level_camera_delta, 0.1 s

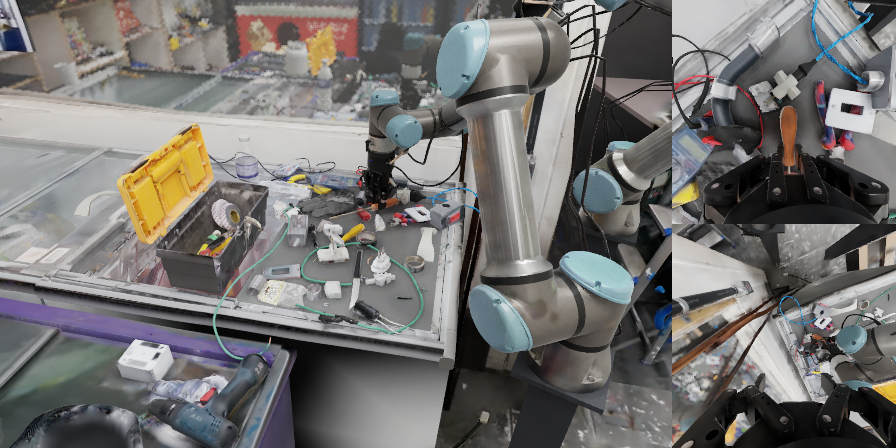R 412 290 1292, -42 87 27, -56 -1 -83, 88. L 124 686 1201, 0 100 -1, 59 0 -81, 23. Camera 708, 0 53 85, 100 0 0

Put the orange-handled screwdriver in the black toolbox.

L484422491500500500477
